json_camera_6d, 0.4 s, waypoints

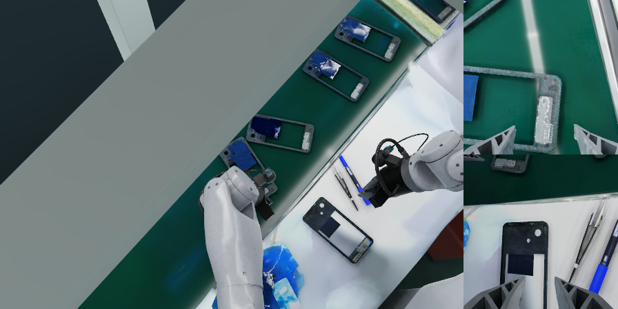R 294 82 1280, -46 27 85, 61 -59 52, 20. L 62 91 1369, 27 2 96, 63 75 -19, 41. Camera 1390, 0 -25 -97
{"right": {"position": [0.294, 0.082, 1.280], "rotation": [-0.644, -0.758, -0.103, 0.614, -0.592, 0.523], "gripper": 0.020}, "left": {"position": [0.062, 0.091, 1.369], "rotation": [0.728, -0.659, -0.191, 0.630, 0.752, -0.193], "gripper": 0.041}}

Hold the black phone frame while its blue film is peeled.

{"right": {"position": [0.309, 0.054, 1.261], "rotation": [-0.612, -0.789, -0.054, 0.582, -0.496, 0.644], "gripper": 0.020}, "left": {"position": [0.067, 0.090, 1.381], "rotation": [0.781, -0.593, -0.196, 0.559, 0.804, -0.205], "gripper": 0.040}}
